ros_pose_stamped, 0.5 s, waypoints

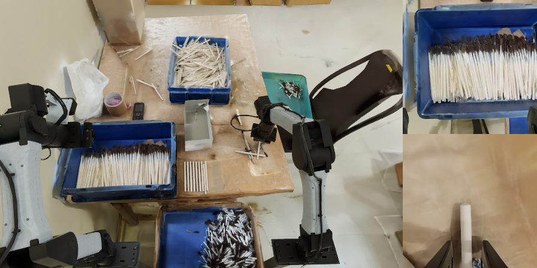R 452 -253 18, 9 -2 -100, -27 -96 0, 25. L 270 376 355, 48 0 -88, 2 -100 1, 98. Camera -112 26 950, 55 -2 -84, -2 -100 1
right_pose: {position: {x: 0.4524, y: -0.2532, z: 0.0177}, orientation: {x: 0.989, y: -0.138, z: 0.045, w: 0.006}}
right_gripper: {position: 0.0248}
left_pose: {position: {x: 0.2703, y: 0.3764, z: 0.3547}, orientation: {x: 0.969, y: 0.010, z: 0.247, w: 0.003}}
left_gripper: {position: 0.0981}

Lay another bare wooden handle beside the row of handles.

right_pose: {position: {x: 0.4515, y: -0.2534, z: 0.0150}, orientation: {x: 0.989, y: -0.138, z: 0.045, w: 0.006}}
right_gripper: {position: 0.0250}
left_pose: {position: {x: 0.2703, y: 0.3763, z: 0.3548}, orientation: {x: 0.969, y: 0.010, z: 0.247, w: 0.004}}
left_gripper: {position: 0.0982}
